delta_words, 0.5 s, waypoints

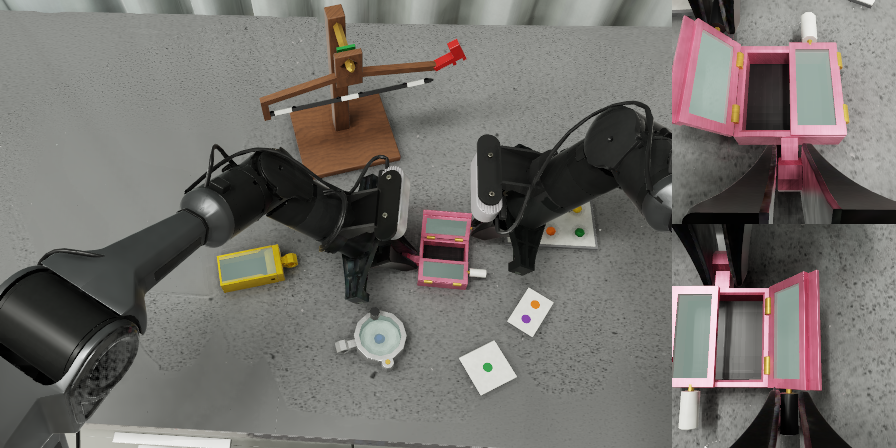R 151 675 350, -46 88 7, 13 -1 99, 8. L 49 696 322, 69 72 -6, -13 4 -99, 12. Camera 715, -4 88 47, 100 4 0

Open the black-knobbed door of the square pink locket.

R right 5 down 1 away 8 cw 3 close 8 L left 2 down 11 near 17 tipnear 2 cw 3 tipleft 2 close 12
